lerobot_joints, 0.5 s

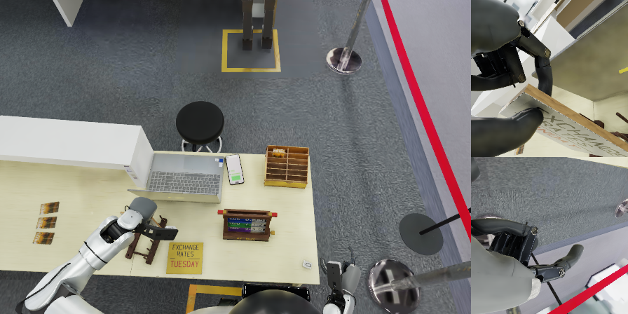R joints 19 -12 7 -95 25 -39 3, 318 -335 170, 89 30 -35, 34 -94 7, 98, tips 83 36 134, 81 157 142, 46 91 76, 21 106 83, 1 113 79. L joints -41 62 -45 -110 -22 -47 21, 387 378 272, -4 28 -96, -98 15 9, 6, tips 58 -116 86, 55 -127 120, 32 -104 59, 13 -114 66, -8 -116 61. Camera 71 36 1385, 47 3 -88, 6 -100 0
{"right_j1.pos": 19.0, "right_j2.pos": -12.5, "right_j3.pos": 6.8, "right_j4.pos": -95.5, "right_j5.pos": 24.6, "right_j6.pos": -38.9, "right_j7.pos": 2.9, "right_grip.pos": 100, "right_thumb_x.pos": 83.5, "right_thumb_y.pos": 35.7, "right_thumb_z.pos": 134.1, "right_index_x.pos": 81.1, "right_index_y.pos": 157.0, "right_index_z.pos": 142.5, "right_middle_x.pos": 45.8, "right_middle_y.pos": 90.6, "right_middle_z.pos": 75.6, "right_ring_x.pos": 20.7, "right_ring_y.pos": 105.8, "right_ring_z.pos": 83.2, "right_little_x.pos": 1.1, "right_little_y.pos": 113.3, "right_little_z.pos": 78.8, "left_j1.pos": -41.1, "left_j2.pos": 61.5, "left_j3.pos": -45.3, "left_j4.pos": -110.0, "left_j5.pos": -22.0, "left_j6.pos": -46.6, "left_j7.pos": 21.3, "left_grip.pos": 6, "left_thumb_x.pos": 58.0, "left_thumb_y.pos": -115.6, "left_thumb_z.pos": 85.8, "left_index_x.pos": 54.7, "left_index_y.pos": -126.6, "left_index_z.pos": 119.7, "left_middle_x.pos": 31.9, "left_middle_y.pos": -103.6, "left_middle_z.pos": 59.1, "left_ring_x.pos": 12.9, "left_ring_y.pos": -113.7, "left_ring_z.pos": 66.1, "left_little_x.pos": -8.3, "left_little_y.pos": -115.6, "left_little_z.pos": 61.1}

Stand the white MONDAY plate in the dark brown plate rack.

{"right_j1.pos": 19.0, "right_j2.pos": -12.5, "right_j3.pos": 6.8, "right_j4.pos": -95.5, "right_j5.pos": 24.6, "right_j6.pos": -38.9, "right_j7.pos": 2.9, "right_grip.pos": 100, "right_thumb_x.pos": 83.5, "right_thumb_y.pos": 35.7, "right_thumb_z.pos": 134.1, "right_index_x.pos": 81.1, "right_index_y.pos": 157.0, "right_index_z.pos": 142.5, "right_middle_x.pos": 45.8, "right_middle_y.pos": 90.6, "right_middle_z.pos": 75.6, "right_ring_x.pos": 20.7, "right_ring_y.pos": 105.8, "right_ring_z.pos": 83.2, "right_little_x.pos": 1.1, "right_little_y.pos": 113.3, "right_little_z.pos": 78.8, "left_j1.pos": -39.5, "left_j2.pos": 62.3, "left_j3.pos": -46.7, "left_j4.pos": -110.3, "left_j5.pos": -30.7, "left_j6.pos": -48.4, "left_j7.pos": 19.9, "left_grip.pos": 0, "left_thumb_x.pos": 58.0, "left_thumb_y.pos": -115.5, "left_thumb_z.pos": 86.2, "left_index_x.pos": 54.7, "left_index_y.pos": -126.5, "left_index_z.pos": 119.6, "left_middle_x.pos": 31.9, "left_middle_y.pos": -103.6, "left_middle_z.pos": 59.1, "left_ring_x.pos": 12.9, "left_ring_y.pos": -113.7, "left_ring_z.pos": 66.1, "left_little_x.pos": -8.3, "left_little_y.pos": -115.6, "left_little_z.pos": 61.1}
